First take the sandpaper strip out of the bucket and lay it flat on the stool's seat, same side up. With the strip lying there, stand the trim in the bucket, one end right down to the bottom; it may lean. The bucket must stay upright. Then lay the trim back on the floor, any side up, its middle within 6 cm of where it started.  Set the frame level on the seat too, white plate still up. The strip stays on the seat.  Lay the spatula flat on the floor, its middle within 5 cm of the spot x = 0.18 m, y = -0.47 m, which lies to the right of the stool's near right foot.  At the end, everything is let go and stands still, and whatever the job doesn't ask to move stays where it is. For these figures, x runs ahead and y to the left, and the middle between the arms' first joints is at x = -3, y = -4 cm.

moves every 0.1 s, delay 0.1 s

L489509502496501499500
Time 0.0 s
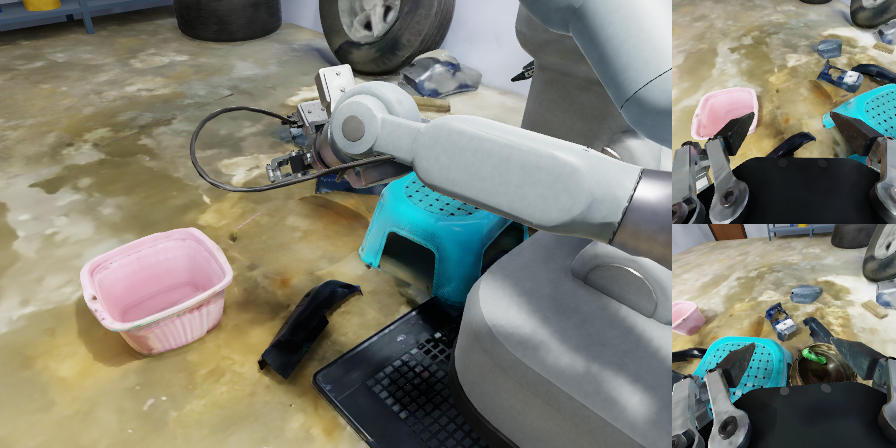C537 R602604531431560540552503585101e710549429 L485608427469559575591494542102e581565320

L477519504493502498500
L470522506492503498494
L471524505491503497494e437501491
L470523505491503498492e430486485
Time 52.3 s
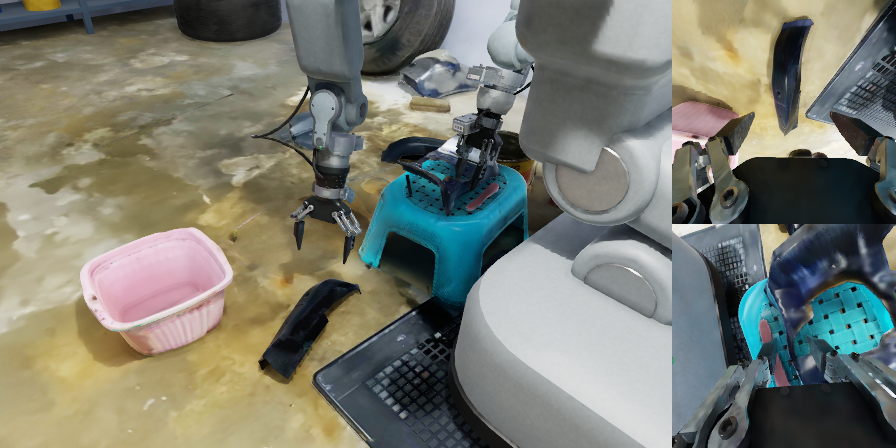C537 R569648480479594474444510583043e636512544 L491664435492595469590494456101e487504442

R499498499
R499498499
R498498499
R499499499
R499499499
R499499499
R499499499
R499499499
R499499499
R499499499
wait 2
R503476504499500500500
R508452509498500499500
R513447521498500498500
R517454528498499498500
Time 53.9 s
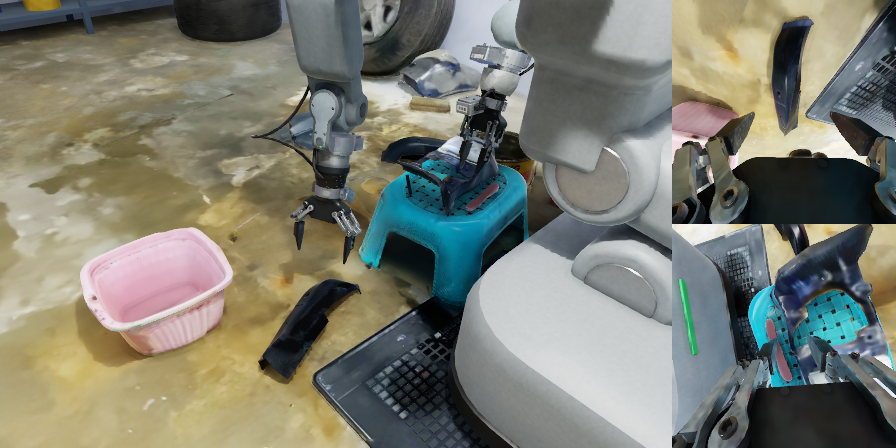C537 R572633483480594471444514582043e645503542 L491664435492595469590494456101e487504442

R517473535
R516487535502499501500
R516497536502499502500
R515501536502499502500
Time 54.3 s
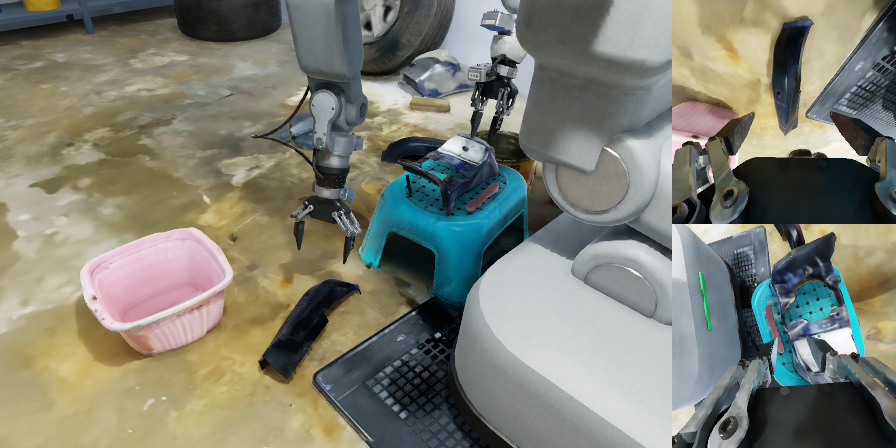C537 R579625496480593471441513580043e659495538 L491664435492595469590494456101e487504442

R516504537
R516505537501500501500
R515507538502500502500
R516507537502500501500
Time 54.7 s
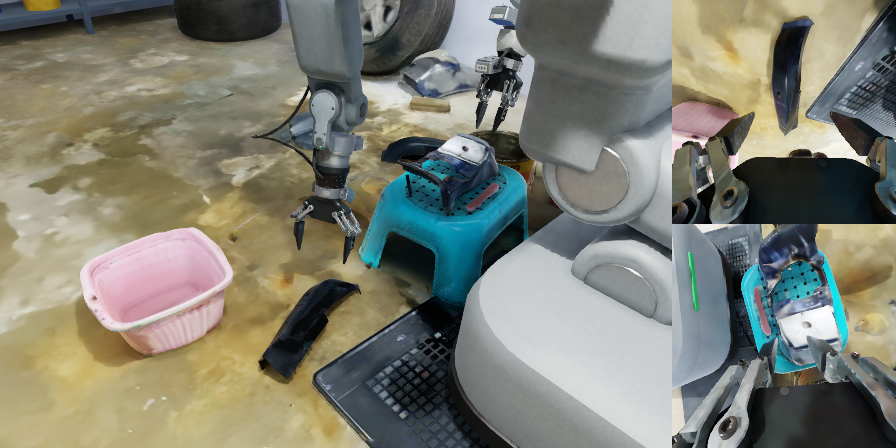C537 R584626508479593471440510579043e667494535 L491664435492595469590494456101e487504442

R516507536501500501500
R516507538502499501500e517509494
R517507538502500501500e517510494
R515506537501500502500
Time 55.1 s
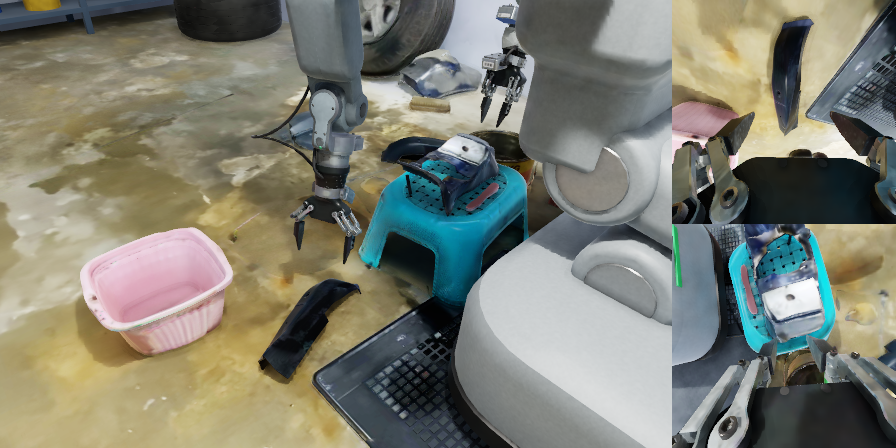C537 R590629521478593472438508578043e672496533 L491664435492595469590494456101e487504442

R516507537502499501500
R517508538502500501500
R517508537502500501500e507509499
R519510537502500501500e505511500
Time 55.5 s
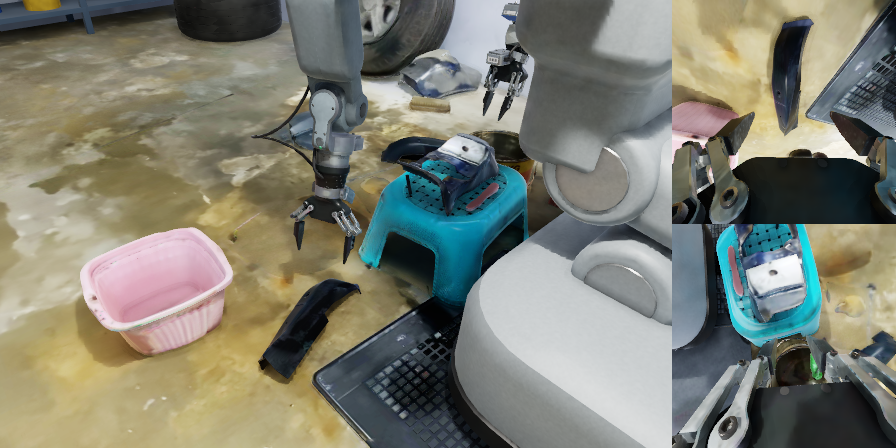C537 R595631534475593473436505576043e675498532 L491664435492595469590494456101e487504442

R515511537502499502500
R514513537502499502500
R513517536
R511519533
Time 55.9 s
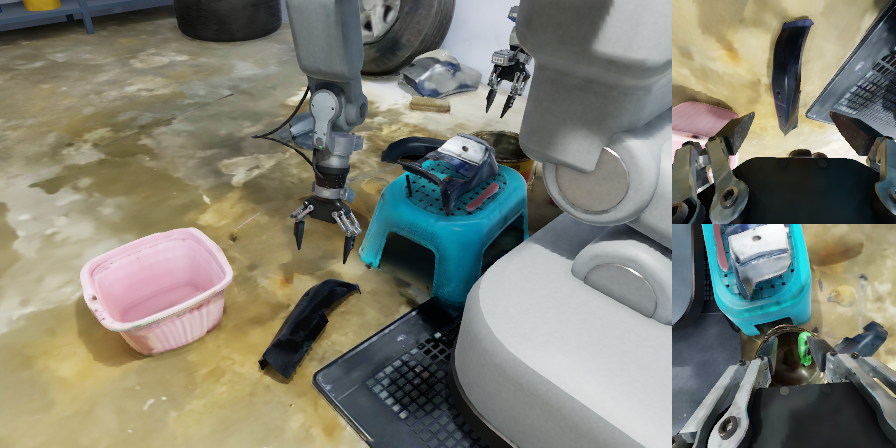C537 R601635547473593474434501575043e674501533 L491664435492595469590494456101e487504442

R507514522e492510506
R502515514e492512506
R498518509
R498519508
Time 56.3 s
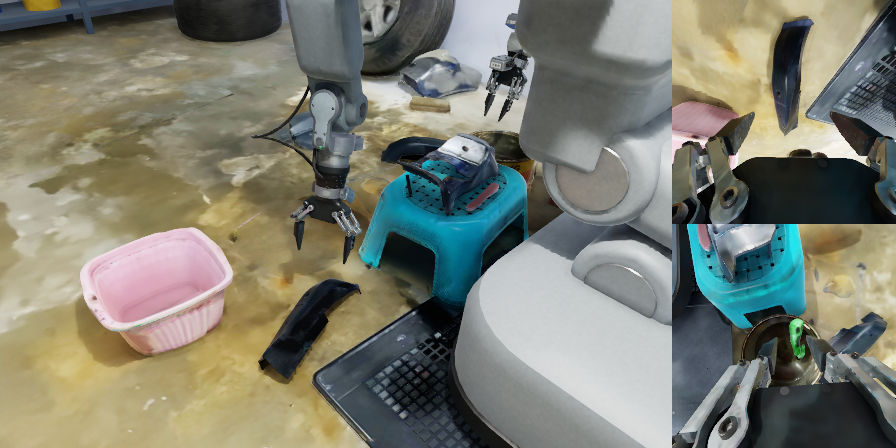C537 R602641555473593475434501575043e670505536 L491664435492595469590494456101e487504442

R499515507
R499512506500501501500
R498510505
R500509504
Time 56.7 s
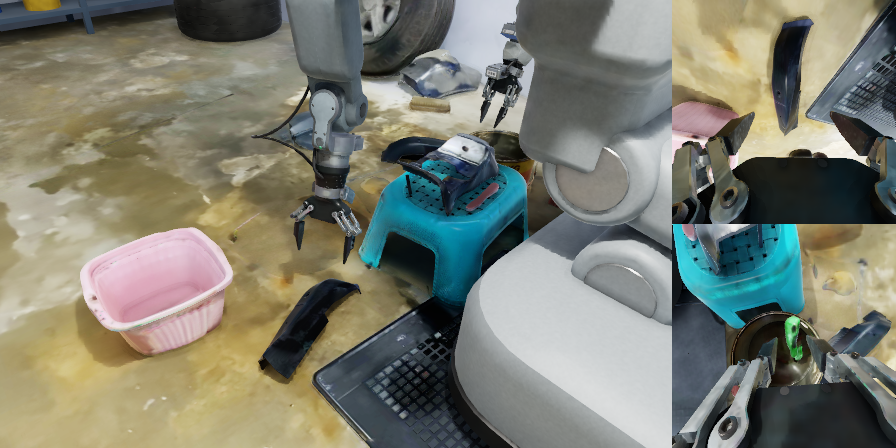C537 R601647557472593475435501576043e664508539 L491664435492595469590494456101e487504442

R498507503
R499507503
R499507503
R499507503
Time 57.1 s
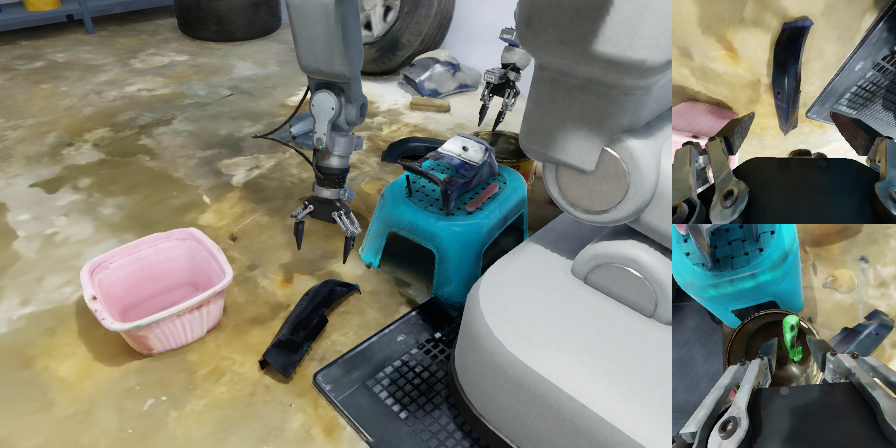C537 R600649557472593475435501576043e662509539 L491664435492595469590494456101e487504442

R499505503
R500502502
hold
hold
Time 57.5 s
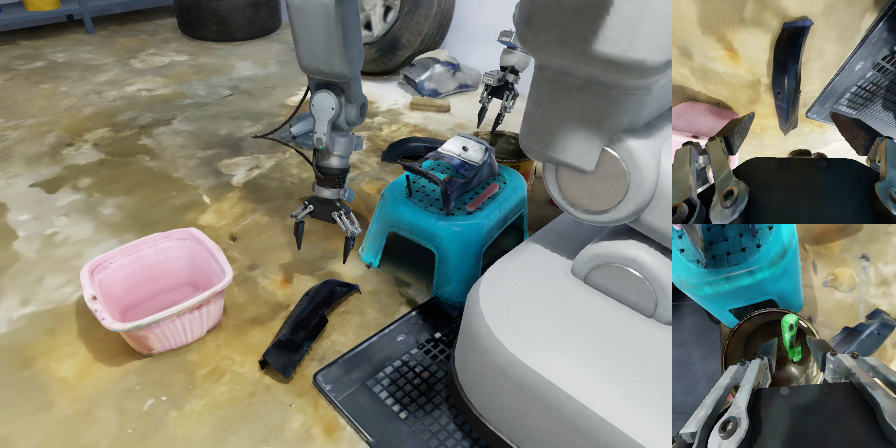C537 R600651558472593475435501576043e661510540 L491664435492595469590494456101e487504442

hold
R498512498503500502500
R496523494505500504500
R500517489502499502500
R499515491
R496516496501500501500
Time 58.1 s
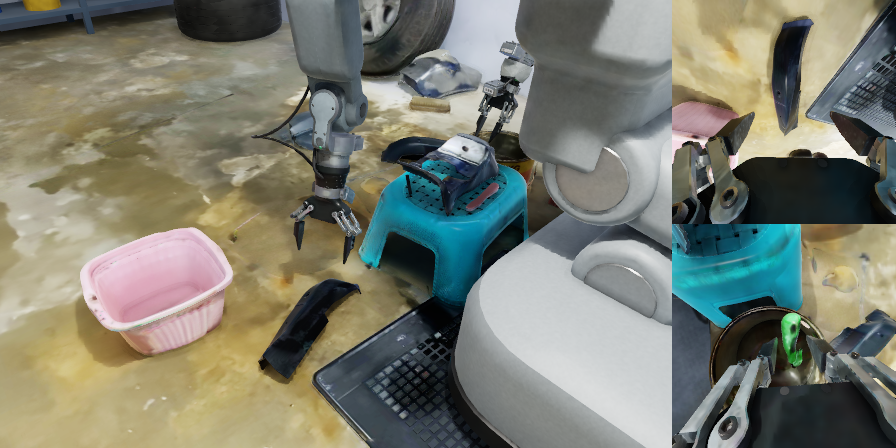C537 R599657556469593479435495576043e661513540 L491664435492595469590494456101e487504442

R497518496e496513502
R500512498
R498509500
R498509500
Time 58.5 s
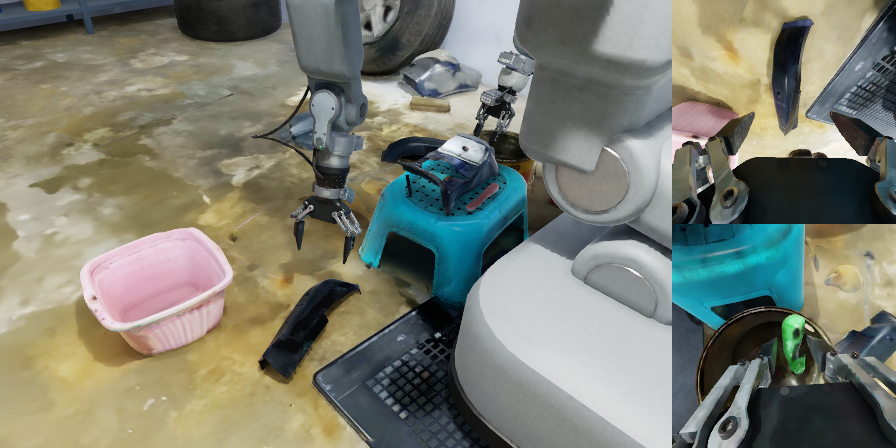C537 R598662555468593480435494576043e659517541 L491664435492595469590494456101e487504442

R499509499
R499508499
R499507500
R498507499
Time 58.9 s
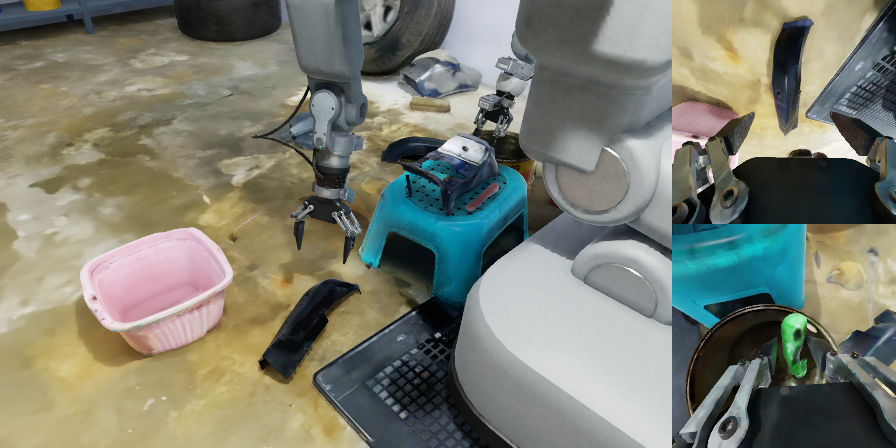C537 R597665555468593480435494576043e657519541 L491664435492595469590494456101e487504442

R499507499
R499505499
R499503500500500500460
R499501501500500500460
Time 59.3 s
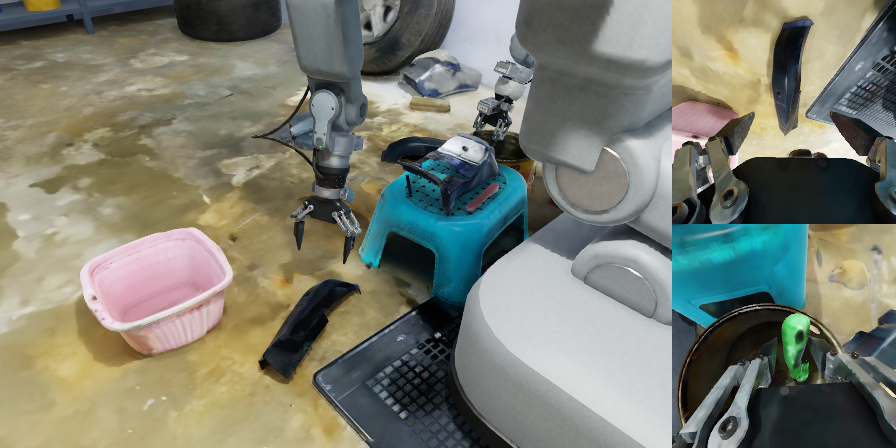C537 R597668554468593480435494576033e655520542 L491664435492595469590494456101e487504442

R500500501500500500467
R500500501500500500473
R500500500500500500473
R500500500500500500473
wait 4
R503477496504499496490
R505453491508499493490
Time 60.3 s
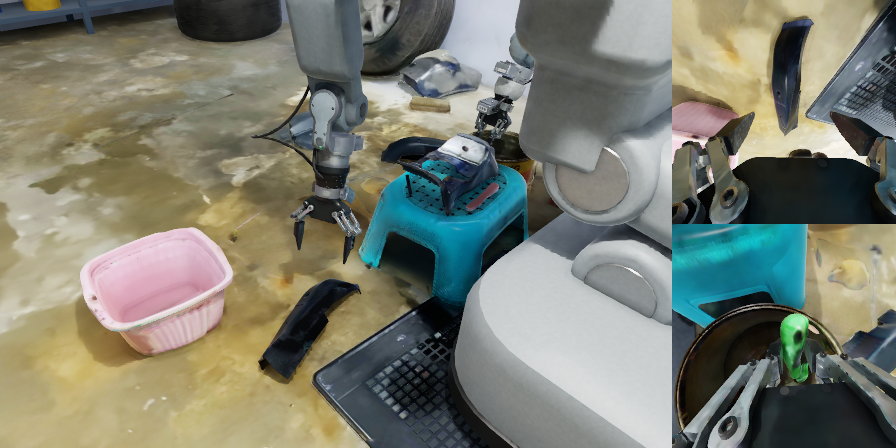C537 R598666555470593481435494575027e657519541 L491664435492595469590494456101e487504442

R500438485508498493490
R500439479507497493490e547472478
R511450475509495492490e550485474
R519461469510494492490
